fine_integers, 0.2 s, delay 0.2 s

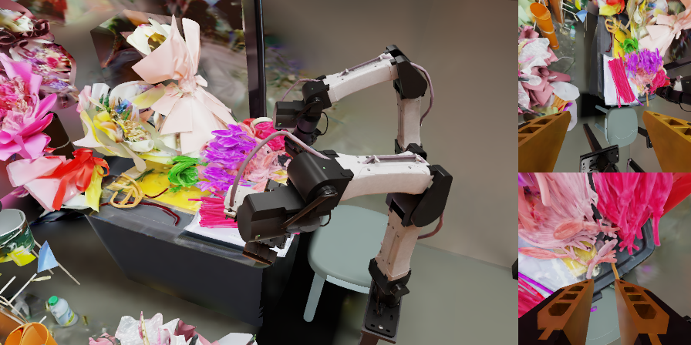R 346 -121 117, 23 -25 -94, -39 -91 14, 25. L 288 351 320, 56 -35 -75, 1 -90 43, 94. Camera 99 824 931, 27 -68 -68, -93 -36 -1
34565,-12133,11724,28583,-5515,4145,2544,28756,35139,31963,25935,1921,7972,9400

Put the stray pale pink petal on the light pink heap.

34321,-10894,10065,27613,-10796,4587,2506,28759,35123,31966,25924,1914,7966,9400
